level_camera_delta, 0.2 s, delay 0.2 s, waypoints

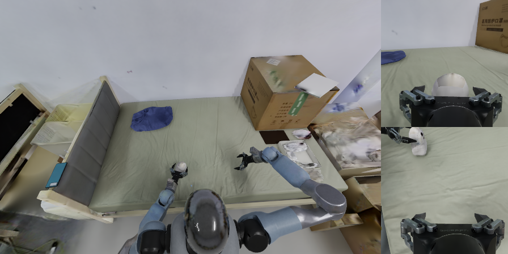R 322 1098 546, -54 82 22, 38 0 93, 102. L -97 1163 567, 29 26 92, 96 0 -30, 102. Camera 1261, -2 77 64, 100 2 0

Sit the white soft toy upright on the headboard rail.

R500500500500499499501 L501501503500500500449
